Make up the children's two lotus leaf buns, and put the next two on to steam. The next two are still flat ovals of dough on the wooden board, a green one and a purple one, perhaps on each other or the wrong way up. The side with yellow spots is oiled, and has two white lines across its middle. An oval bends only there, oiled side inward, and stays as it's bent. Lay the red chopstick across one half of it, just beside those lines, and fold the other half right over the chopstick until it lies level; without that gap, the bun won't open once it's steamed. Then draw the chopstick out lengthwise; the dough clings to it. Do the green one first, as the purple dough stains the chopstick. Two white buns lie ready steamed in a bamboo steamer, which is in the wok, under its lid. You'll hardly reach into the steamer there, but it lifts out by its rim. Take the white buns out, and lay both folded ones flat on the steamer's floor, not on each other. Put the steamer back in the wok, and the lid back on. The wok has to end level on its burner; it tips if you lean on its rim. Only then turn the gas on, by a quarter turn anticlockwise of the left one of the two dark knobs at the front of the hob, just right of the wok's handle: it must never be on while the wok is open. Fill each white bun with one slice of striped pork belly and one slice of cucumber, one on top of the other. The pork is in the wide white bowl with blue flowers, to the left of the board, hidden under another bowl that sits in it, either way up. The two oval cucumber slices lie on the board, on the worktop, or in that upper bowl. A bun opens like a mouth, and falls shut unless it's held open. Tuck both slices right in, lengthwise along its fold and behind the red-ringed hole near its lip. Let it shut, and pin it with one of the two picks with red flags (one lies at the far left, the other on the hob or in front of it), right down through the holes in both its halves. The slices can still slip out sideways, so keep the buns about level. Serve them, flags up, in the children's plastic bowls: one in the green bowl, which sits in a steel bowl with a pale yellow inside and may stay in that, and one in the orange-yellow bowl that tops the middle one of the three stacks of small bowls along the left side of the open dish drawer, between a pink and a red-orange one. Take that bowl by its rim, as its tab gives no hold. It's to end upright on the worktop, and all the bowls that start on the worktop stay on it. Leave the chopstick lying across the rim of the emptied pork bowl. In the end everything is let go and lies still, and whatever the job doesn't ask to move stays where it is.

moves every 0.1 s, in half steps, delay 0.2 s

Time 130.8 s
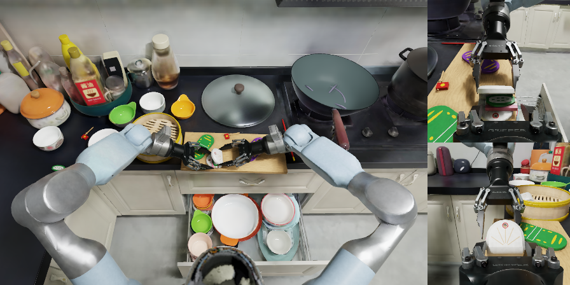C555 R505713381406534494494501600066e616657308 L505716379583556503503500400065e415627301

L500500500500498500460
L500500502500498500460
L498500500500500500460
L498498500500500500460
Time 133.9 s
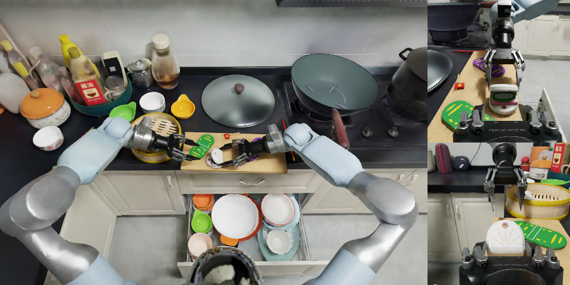C555 R505713381409541495495502600066e614654308 L493706385585553505506500400047e410629299

R498502500502500474490 L536514563501492506500
R498502500502500474490 L538512563501492506500
R498502500502500474490 L536512565501490506500
R500502500502500474490 L536512565501490506500
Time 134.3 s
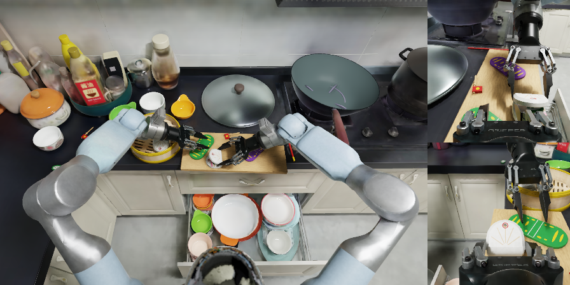C555 R505713381419558494494502600066e609645308 L500709398582556511513500401044e419631307

R500502500502500476490 L533512559500492504500
R502502500503500484490 L519508538
R502502500502500476490 L506502518
R500504500501500466490 L499498506
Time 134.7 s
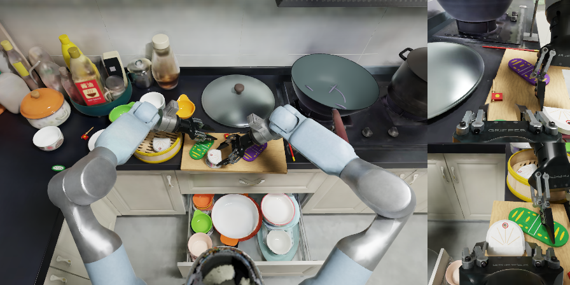C555 R504713381429570495495501600066e601638308 L506711409580558515518501402044e425633313

R498504500503498460490
R500504502503500460490
R502502502502500476517
R502500502501500494517 Le490506501
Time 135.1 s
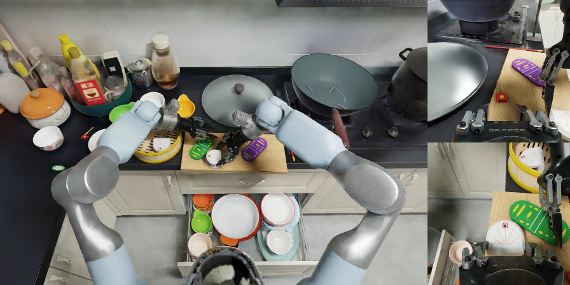C555 R504713381449586496495502600066e592631308 L506711410580558515518501402044e426634314

R508502503500502500515 Le490506501
R504500502500500500506
hold
hold
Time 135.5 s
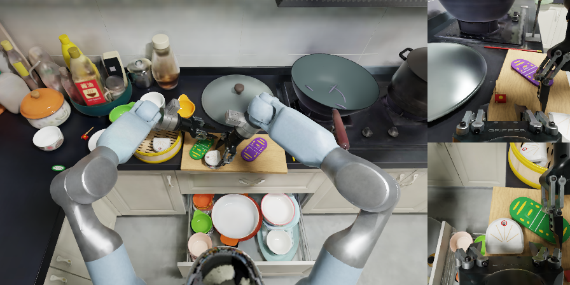C555 R504713380452588496495501600082e588628308 L507711409580558515518500402044e425635314

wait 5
R512492501501500506500
R524486502499500510500
R528486502499502510500
R520488502501500508500
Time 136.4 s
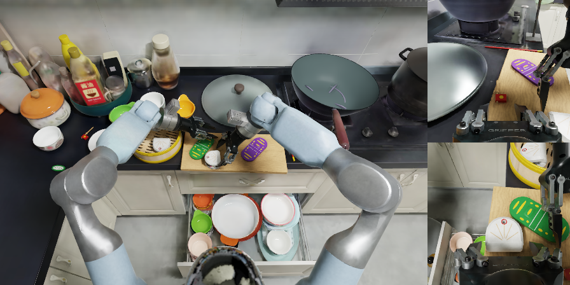C555 R507712381449586496495501600082e590629308 L506711410580558515518501402044e425635314

R514490499501500506500
R512492499498500504500
R510492499498500504500
R508494501
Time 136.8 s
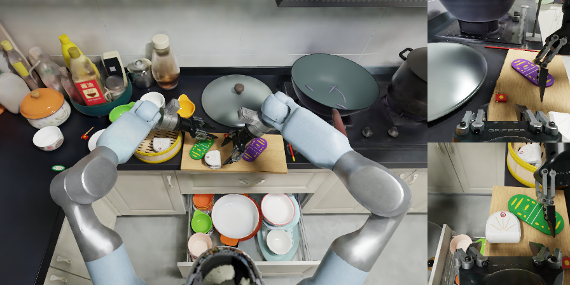C555 R510710381445583496495501600082e595630306 L506711410580558515518501402044e425635314

R508496501500500504500
R508494499501500506500
R510494499 Le490506499
R504498498 Le488506499
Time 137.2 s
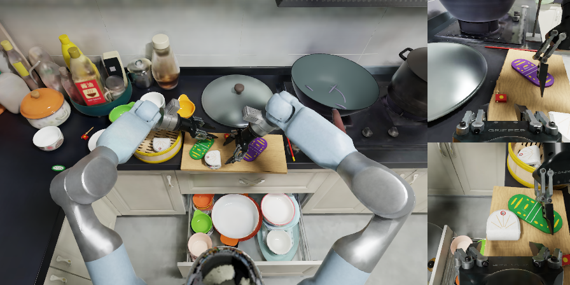C555 R512709381443582496495501600082e597631305 L506711410580558515518501402044e425635314

hold
hold
hold
hold
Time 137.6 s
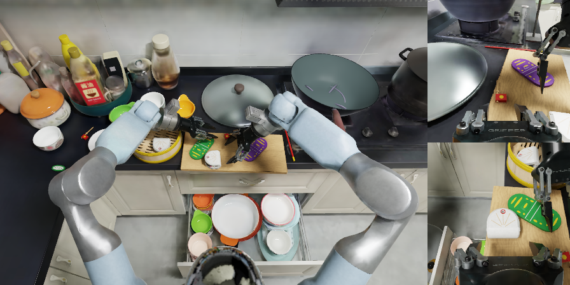C555 R513709381442581496495501600082e598631305 L506711410580558515518501402044e424636315

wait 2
L524518504
L549534510
L557538505
L545528504
L535522507
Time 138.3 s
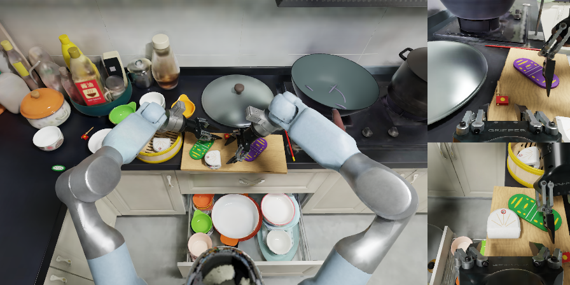C555 R513709381442581496495501600082e598631305 L513716411579559515518501402044e427638317

L524516504
L514508501e495516508
L506500501500500500460e490512503
L504498502498500500460
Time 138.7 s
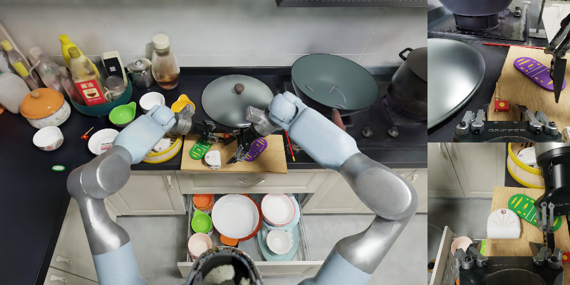C555 R513709381442581496495501600082e598631305 L518720412579559515518501402044e430640320

L502500500498500500468
L502500498500500500478
L502500498500500500478
L502500498500500500478
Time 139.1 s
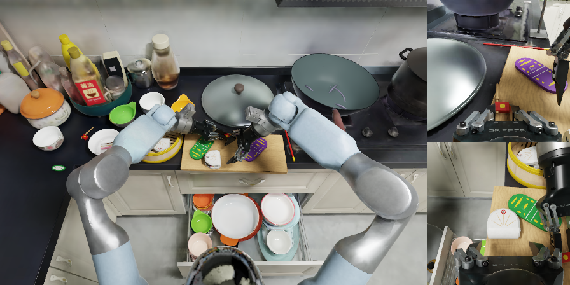C555 R513709381442581496495501600082e598631305 L518719412579559515519500402023e429641320

L502464498
L502430498
L502438502
L502474504
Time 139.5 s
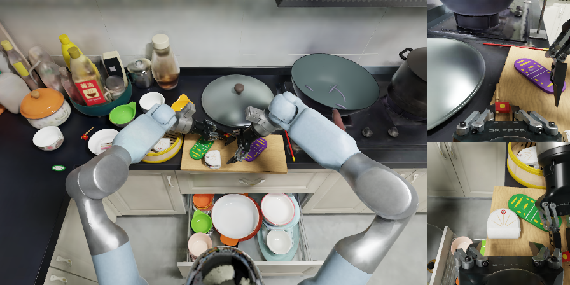C555 R513709381442581496495501600082e598631305 L518714412579560515519499402023e429640319

hold
hold
hold
hold
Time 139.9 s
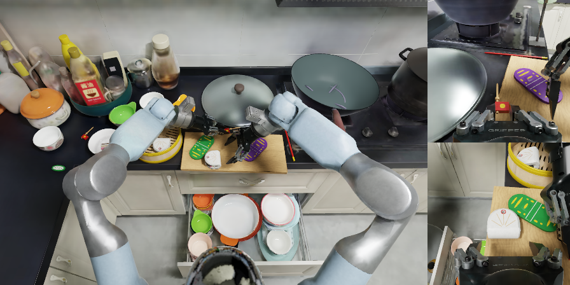C555 R513709381442581496495501600082e598631305 L519711412579559515519500402023e427635315

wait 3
L488470481500488500490
L475440462500474500490
L471418448502472500490
L475422442500472500490
L475428442500472500490
L473426442500472500490
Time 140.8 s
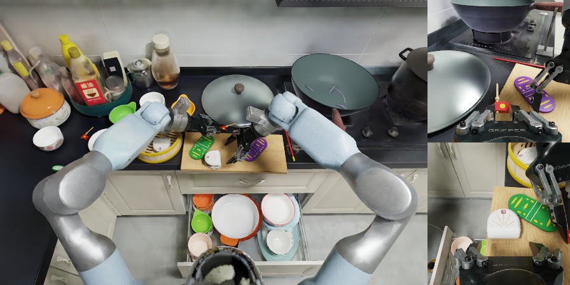C555 R513709381442581496495501600082e598631305 L513698406574559532539500408023e421625302

L485456463532510519490
L498484482566550538490
L500504496572560544490
L500502498572558544490
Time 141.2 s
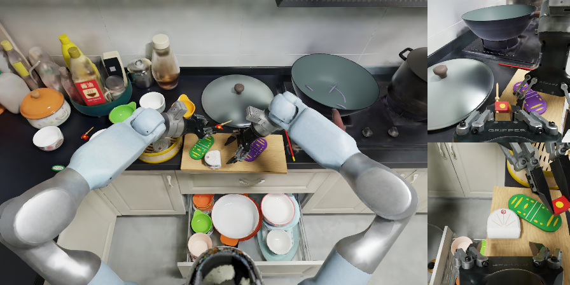C555 R513709381442581496495501600082e598631305 L509688399569559541531528409023e417617288

L500498500572558544490
L502498498572560544490e516490495
L500496500572558542490
L500494500572558542490
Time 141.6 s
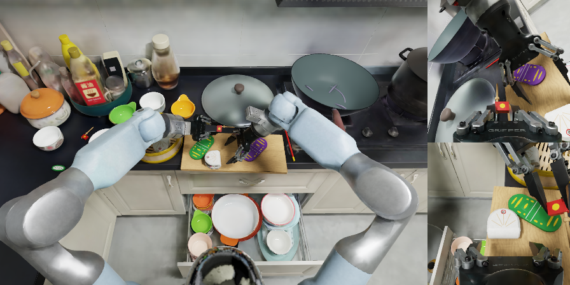C555 R513709381442581496495501600082e598631305 L509688399568560543476573436023e421614287

L500498496572560544490
R500498504 L501504494570560544490e474514504
R503498506 L499510490570562546490e463522509
R503498506 L507506491572564546490
